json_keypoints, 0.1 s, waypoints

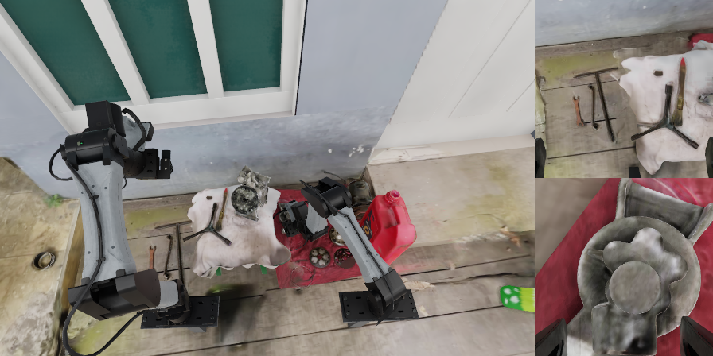R 394 -80 -270, 52 26 -81, 44 -90 -1, 70. L 281 320 308, 47 -2 -88, -2 -100 2, 98. Camera -154 36 900, 56 -1 -83, -3 -100 -1
{"right": {"points": [331.6, -111.6, -172.7, 374.6, -39.8, -269.8, 414.0, -121.0, -270.5]}, "left": {"points": [225.1, 322.7, 413.6, 280.5, 261.2, 308.5, 282.3, 379.3, 306.8]}}

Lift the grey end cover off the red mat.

{"right": {"points": [333.5, -113.2, -177.1, 374.8, -40.9, -274.5, 414.2, -121.4, -276.2]}, "left": {"points": [225.1, 322.7, 413.7, 280.5, 261.2, 308.6, 282.3, 379.3, 306.8]}}
